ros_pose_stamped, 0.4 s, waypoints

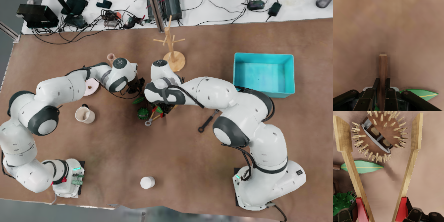R 354 -22 85, -42 14 -90, -49 -86 10, 73. L 521 130 19, 0 -1 -100, 68 -74 1, 14. Camera 31 -244 1247, 27 15 -95, 4 -99 -14
right_pose: {position: {x: 0.3539, y: -0.0220, z: 0.0847}, orientation: {x: -0.939, y: 0.260, z: 0.224, w: 0.011}}
right_gripper: {position: 0.0731}
left_pose: {position: {x: 0.5213, y: 0.1298, z: 0.0186}, orientation: {x: 0.932, y: 0.363, z: -0.001, w: 0.006}}
left_gripper: {position: 0.0135}

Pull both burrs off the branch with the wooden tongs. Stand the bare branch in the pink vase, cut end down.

right_pose: {position: {x: 0.3555, y: -0.0233, z: 0.1088}, orientation: {x: -0.939, y: 0.260, z: 0.225, w: 0.011}}
left_pose: {position: {x: 0.5195, y: 0.1289, z: 0.0176}, orientation: {x: 0.932, y: 0.363, z: -0.001, w: 0.003}}
left_gripper: {position: 0.0000}
